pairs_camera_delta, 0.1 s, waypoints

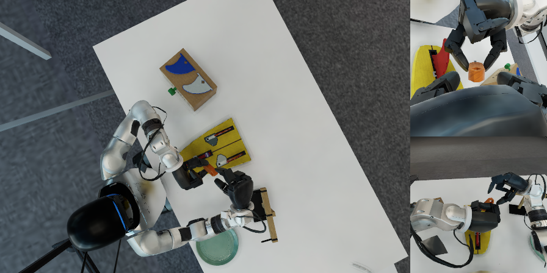R 42 128 805, -76 -43 48, -2 -73 -68, 47, tips -25 54 123, -26 116 124, -53 48 55. L 6 105 836, 91 -28 30, 1 74 67, 22, tips 24 67 121, 28 106 118, 58 47 55. Camera 1049, 0 -4 -100

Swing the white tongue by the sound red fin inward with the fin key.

R: position x=-7 y=-4 z=+9 rotation rx=-0.5 ry=-0.9 rz=+0.3 grip=-4 thumb thumb_x=+0 thumb_y=-1 thumb_z=+0 index index_x=+0 index_y=+1 index_z=+0 | L: rotation rx=-0.1 ry=+0.3 rz=+0.1 grip=-22 thumb thumb_x=+0 thumb_y=+0 thumb_z=+0 index index_x=+0 index_y=+0 index_z=+0
